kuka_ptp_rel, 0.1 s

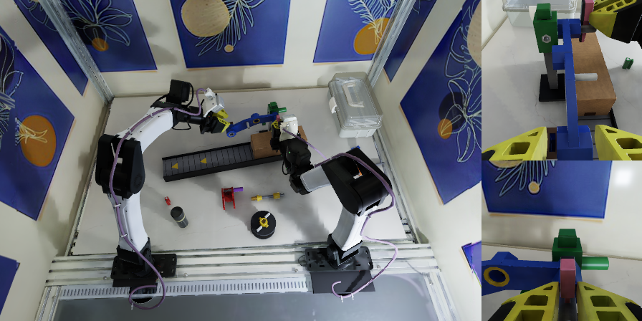R joints 27 99 32 67 16 0, 424 -149 183, 98 17 -1, 17 -98 1, 10. L joints -16 116 92 -25 53 44, 441 33 189, 15 -88 -46, -99 -17 -1, 32. Camera -196 -23 941, 53 1 -85, -3 -100 -3

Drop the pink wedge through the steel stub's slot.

R: PTP_REL {A1 0.12, A2 -0.22, A3 -0.34, A4 -0.06, A5 0.12, A6 0.00}
R: GRIP(20.6)
L: PTP_REL {A1 -1.22, A2 -0.99, A3 -0.80, A4 -1.11, A5 -1.44, A6 0.06}
L: GRIP(43.9)
